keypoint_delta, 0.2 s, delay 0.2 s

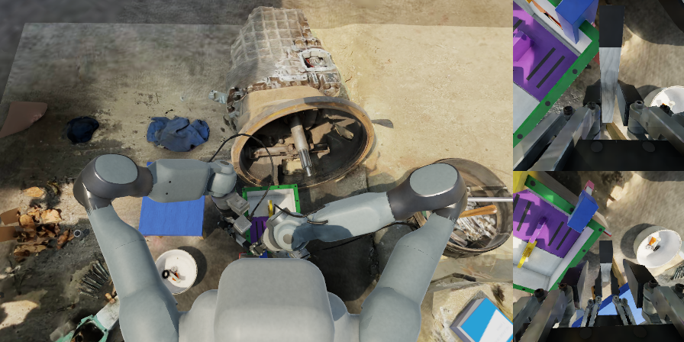R -14 1281 268, -34 94 8, -68 -18 -71, 40. L -78 1352 310, 12 92 -36, -69 -18 -70, 16. Camera 1583, -1 93 38, 100 1 0

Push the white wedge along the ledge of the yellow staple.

R500500500497499496503501503 L501500502513503509491497488
